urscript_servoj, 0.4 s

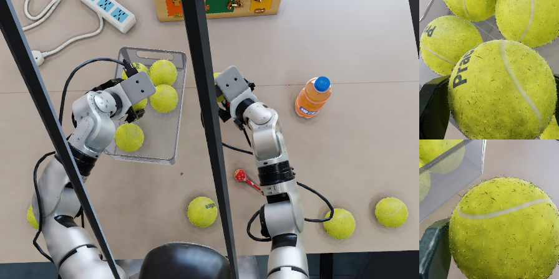R joints -65 -9 12 36 4 41 32, 441 8 88, 61 58 -54, 71 -71 4, 62. L joints -64 53 -36 13 -4 56 -55, 392 191 88, 49 -19 -85, -74 -60 -29, 62. Camera 98 -16 932, 25 3 -97, 13 -99 0
servoj([-1.1365, -0.1625, 0.2066, 0.6323, 0.0711, 0.7080, 0.5521]) # right
rq_move(62) # right
servoj([-1.1119, 0.9303, -0.6284, 0.2186, -0.0780, 0.9753, -0.9668]) # left
rq_move(62) # left

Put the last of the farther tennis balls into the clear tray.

rq_move(119) # right
servoj([-1.0503, 0.8647, -0.6488, 0.2895, -0.0452, 0.9032, -0.8841]) # left
rq_move(119) # left
